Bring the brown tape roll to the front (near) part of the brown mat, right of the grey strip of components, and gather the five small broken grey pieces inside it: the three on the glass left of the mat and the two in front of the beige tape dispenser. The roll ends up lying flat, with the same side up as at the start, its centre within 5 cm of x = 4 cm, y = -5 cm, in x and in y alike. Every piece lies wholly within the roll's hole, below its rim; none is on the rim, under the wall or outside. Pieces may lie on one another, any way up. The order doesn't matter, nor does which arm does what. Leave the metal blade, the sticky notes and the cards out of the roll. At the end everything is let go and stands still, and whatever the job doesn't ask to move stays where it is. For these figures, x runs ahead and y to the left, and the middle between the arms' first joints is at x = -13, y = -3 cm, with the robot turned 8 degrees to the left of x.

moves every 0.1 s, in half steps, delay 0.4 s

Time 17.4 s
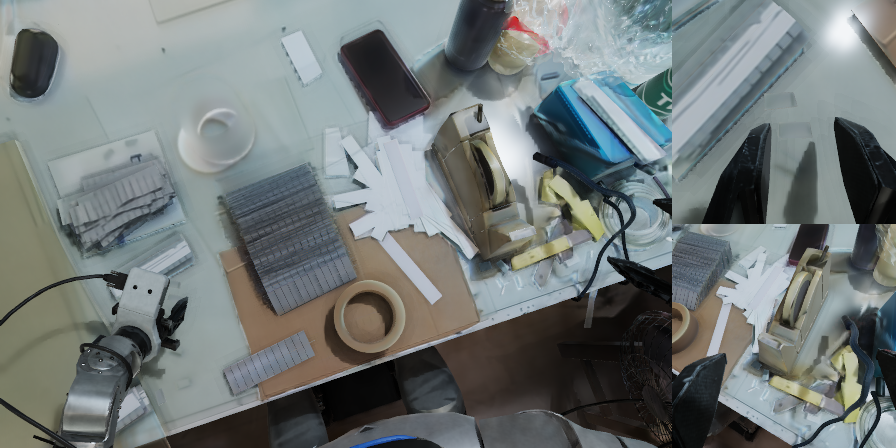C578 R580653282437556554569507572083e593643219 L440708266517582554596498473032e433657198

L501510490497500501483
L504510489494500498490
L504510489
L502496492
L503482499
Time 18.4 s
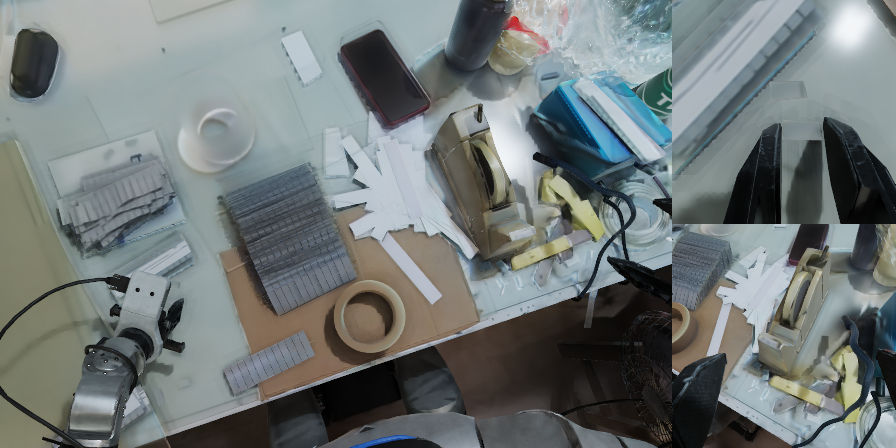C578 R580653282437556554569507572083e593643219 L439710265515583554596500473020e433658198

L499492502
L499492502
L499494502
L499496502
hold
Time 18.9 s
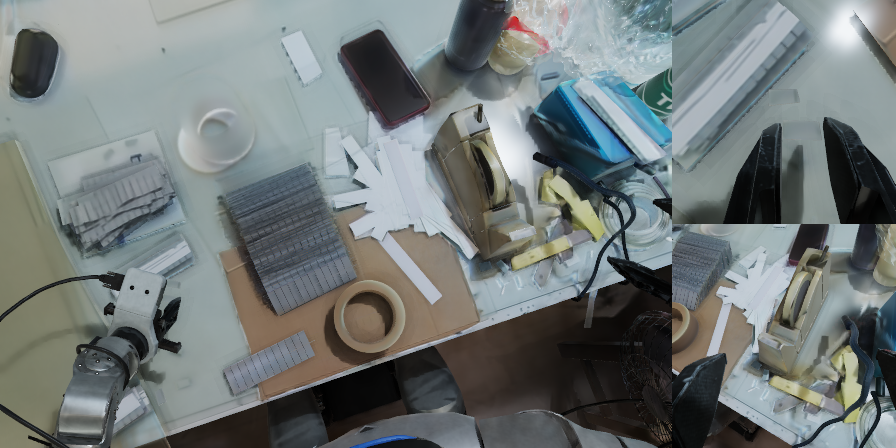C578 R580653282437556554569507572083e593643219 L439705265516583554596499473020e432655198

hold
L530490505500512500500
L560482509499524502500
L604474510496542501500
L630474506492554499500
L645478500491560501500
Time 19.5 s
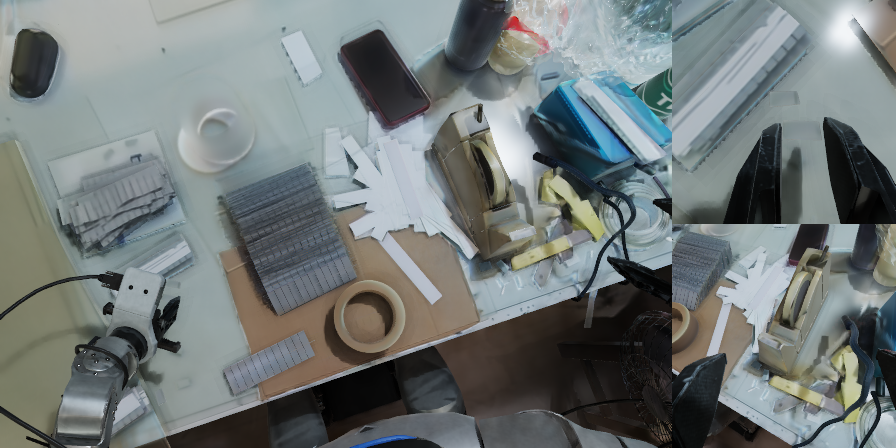C578 R580653282437556554569507572083e593643219 L440704266516582554596499473020e432655199

L648486491489562503500
L648494478488560505500
L643498472488560505500e533498601
L643508460489558507500e543494596
L640514455489558507500
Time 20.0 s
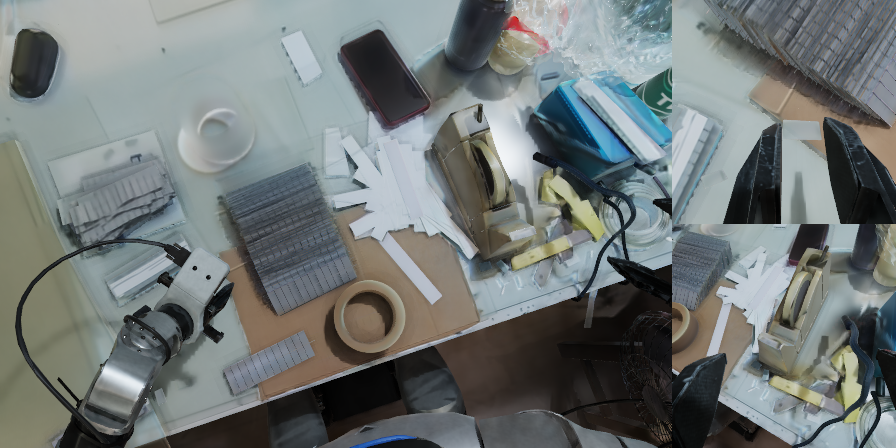C578 R580653282437556554569507572083e593643219 L464695271533581548581501441020e433656212

L642522449490558505500
L630524453492556506500
L594544467496538507500e556500554
L561564480498524508500e538504527
L527574494499508504500
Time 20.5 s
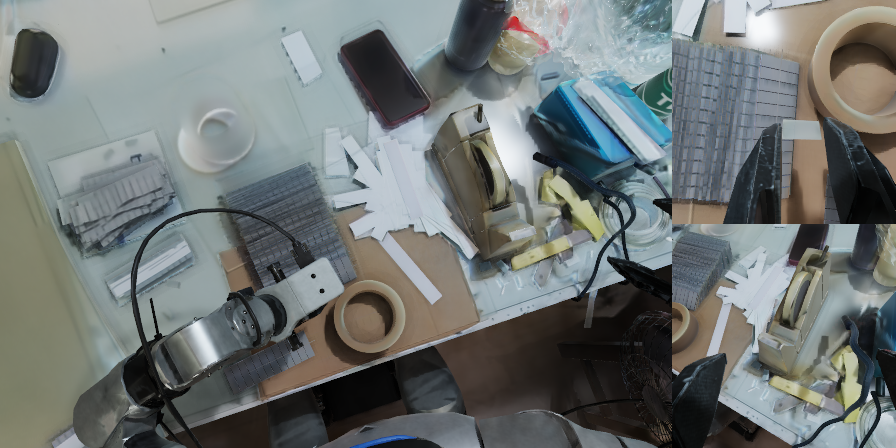C578 R580653282437556554569507572083e593643219 L497693266549583527547501411020e442657233

L515572500
L508546501
L503522503
L504506501
L504504499
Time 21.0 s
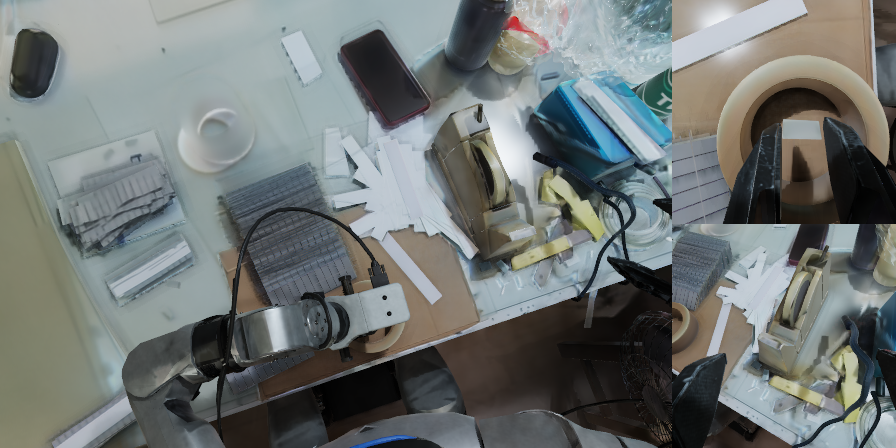C578 R580653282437556554569507572083e593643219 L513703260551585512526498404020e452659242

L504504499
L504504499
hold
hold
hold
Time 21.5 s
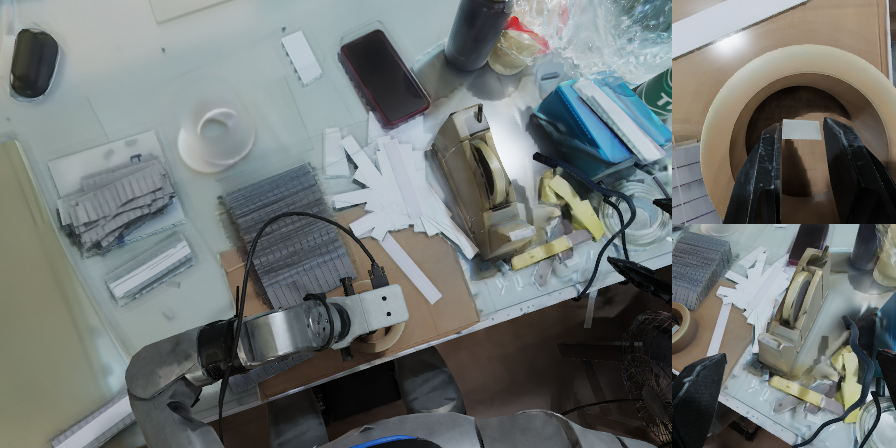C578 R580653282437556554569507572083e593643219 L513707261551585513526498404020e452661241

hold
hold
L500500500501500503514
L500500500502500501509
L498466499500500500505
L500432500
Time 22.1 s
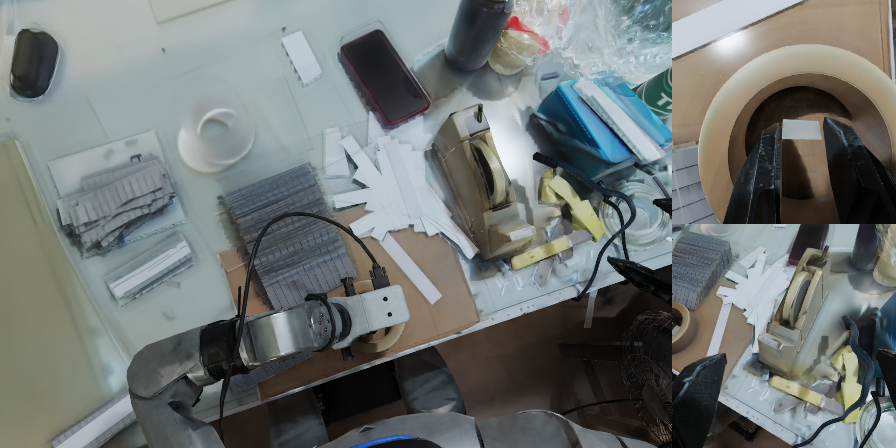C578 R580653282437556554569507572083e593643219 L513707261551585513526499403020e452661241

L461418490496498507500
L424424480493496515500e454414487
L382454469491494522500e426414455
L365482463488494525500
L362510452484496524500
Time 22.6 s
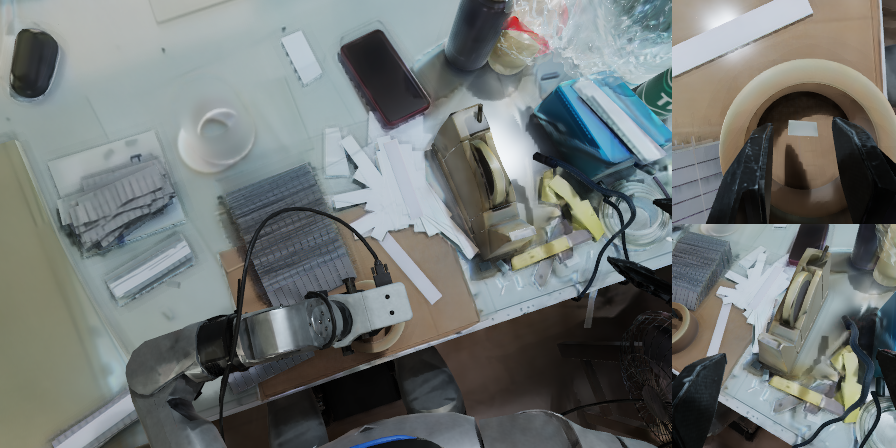C578 R580653282437556554569507572083e593643219 L512699262550586514526501403030e450656240

L355512462491496529500
L355518456493494529500e453452384
L359522449493496529500
L365532436489496528500
L369538431490498526500
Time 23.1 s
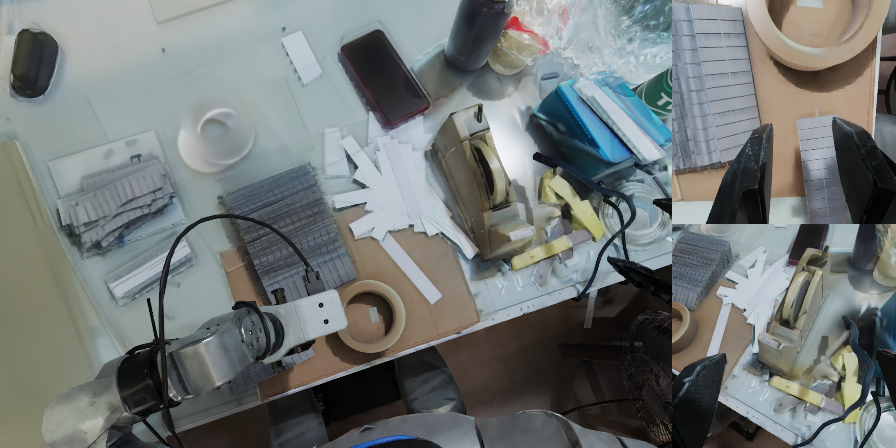C578 R580653282437556554569507572083e593643219 L482694254532594509533498406030e437643227

L371540425490498526500
L371540425490498526500
L394534439491498522500
L413528449492498518500
L450516472494500511500
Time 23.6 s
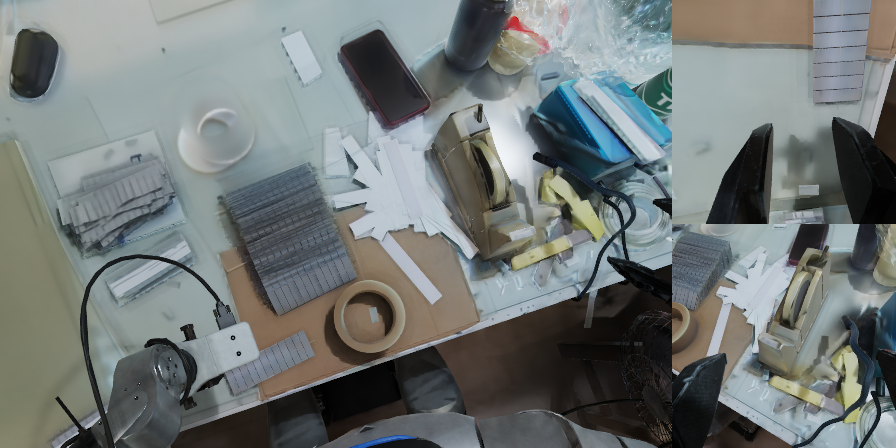C578 R580653282437556554569507572083e593643219 L454698242514599505538499408030e432635204

L473510485496498505500
L490504493
L494504494
L494504492
L494504492
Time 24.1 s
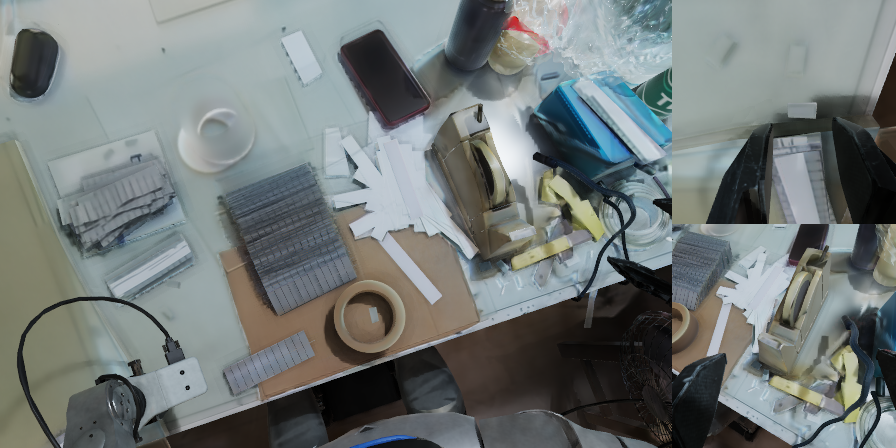C578 R580653282437556554569507572083e593643219 L436704232501600500539500408030e435632192

L496502494
L495500496
L497500497
hold
hold
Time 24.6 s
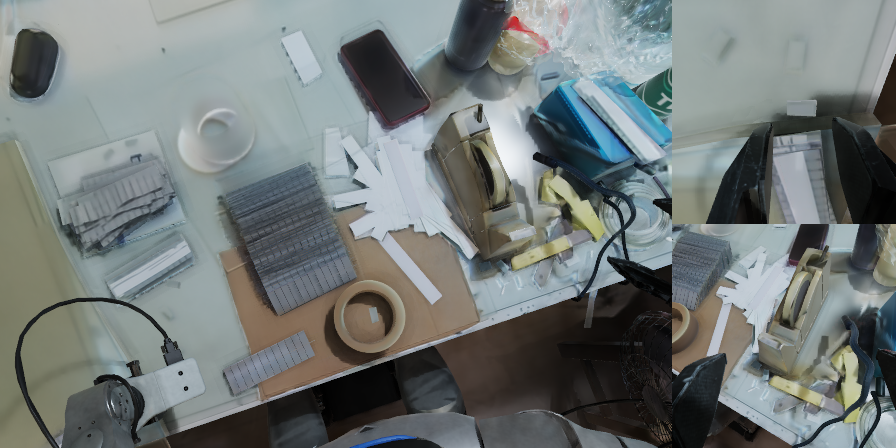C578 R580653282437556554569507572083e593643219 L436704231501600499539499408030e435632192

hold
L500516500
L499532497500502500500
L498538499
L499532502
L503526497
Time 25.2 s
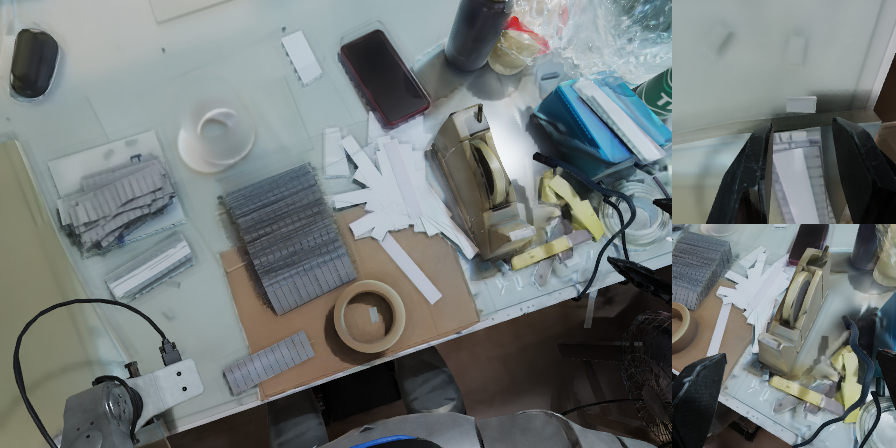C578 R580653282437556554569507572083e593643219 L435704231501600499540499408030e434632193

L506520489
L505512491502500501485
L504508495500500500485
L504508493498500499491
L504508495
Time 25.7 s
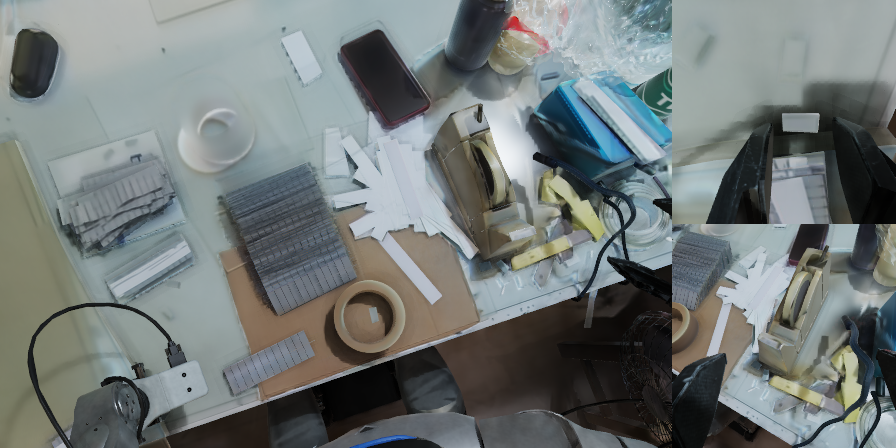C578 R580653282437556554569507572083e593643219 L435711230501600499540499408029e433634195

L504494501
L500480506
L502462507498500499506
L501448509
L503464505
L505482504
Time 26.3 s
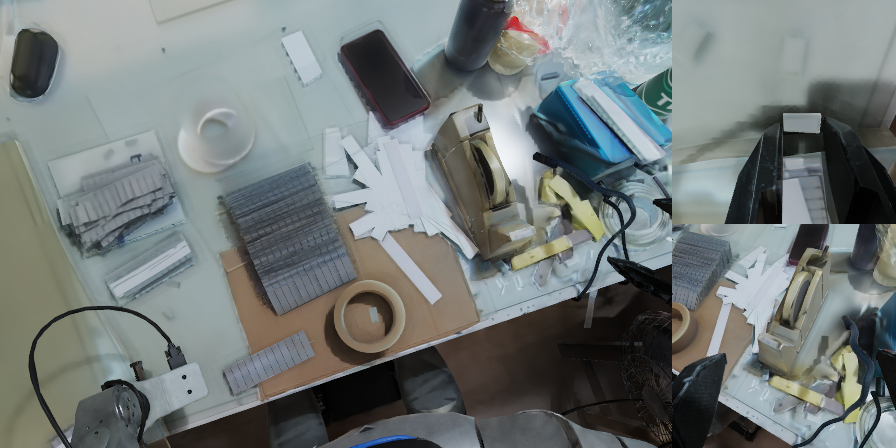C578 R580653282437556554569507572083e593643219 L435711230500600500540500408019e434633194

L505496504
L505498504
L503498505
L503498505
L503498503
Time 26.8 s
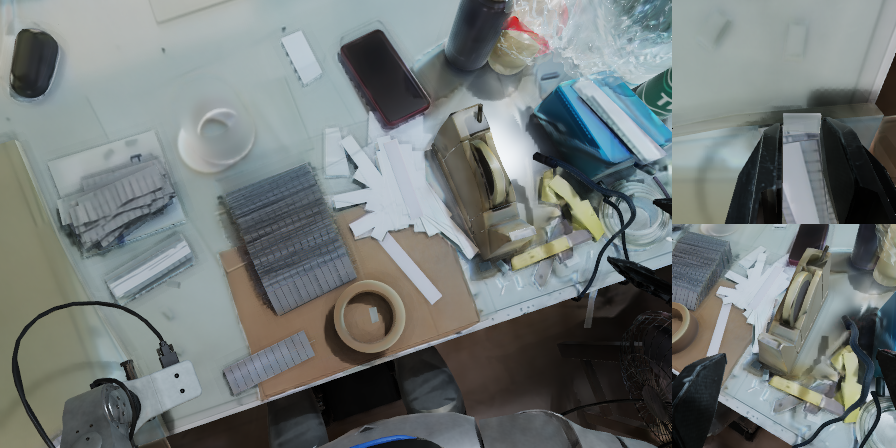C578 R580653282437556554569507572083e593643219 L434704230499600499540499408019e435632192

L503498503
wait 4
L532492512503504490500
L564484525506506481500
L607472539512510468500
L634466547514510463500
L648466549514512456500
L650468548512512456500
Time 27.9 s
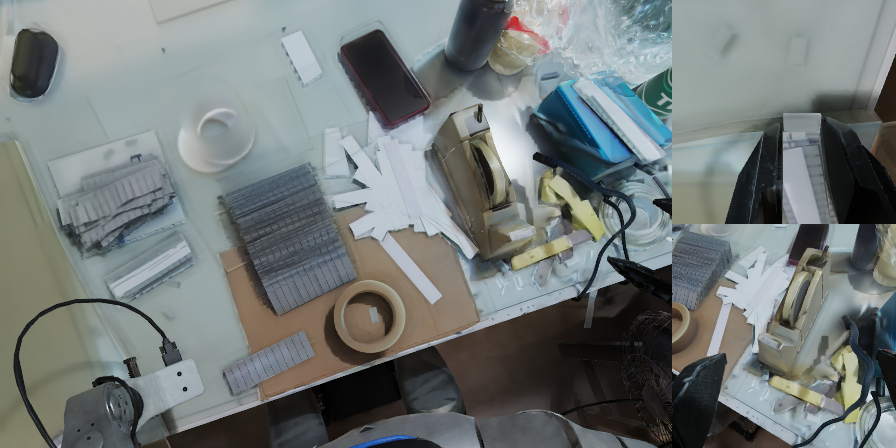C578 R580653282437556554569507572083e593643219 L437703232502600501539500408019e435632193

L647476547508508463500
L648480549506506468500
L644488548503502478500
L640494549502498482500
L636500554502498486500
